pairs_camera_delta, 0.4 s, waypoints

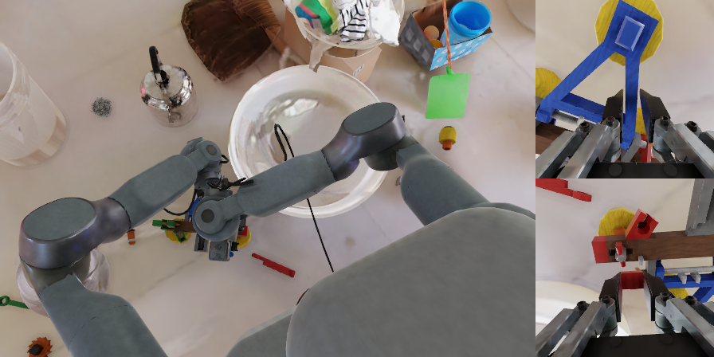R -100 122 1063, 1 14 99, -100 -7 2, 21. L -148 60 1129, 1 34 94, 94 -33 11, 17. Camera 1198, 0 -31 -95

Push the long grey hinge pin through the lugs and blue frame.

R: position x=-11 y=+0 z=+0 rotation rx=+1.1 ry=-0.3 rz=+0.1 grip=-21 | L: grip=-1
